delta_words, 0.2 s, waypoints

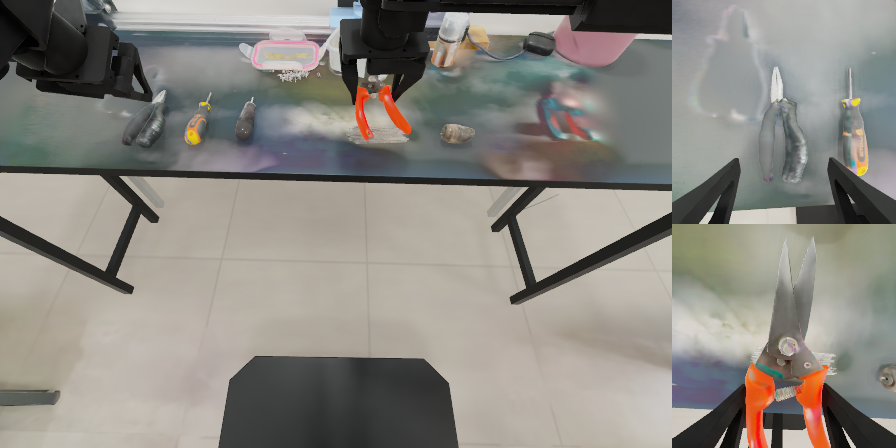R 61 290 380, 0 100 9, 100 -1 7, 56. L -302 285 372, 3 91 42, 100 0 -8, 68. Base. Camera 363, 1 87 49, 100 -2 0

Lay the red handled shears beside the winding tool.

R left 29 down 2 cw 1 close 41 L right 0 tipaway 0 open 1 B500500499
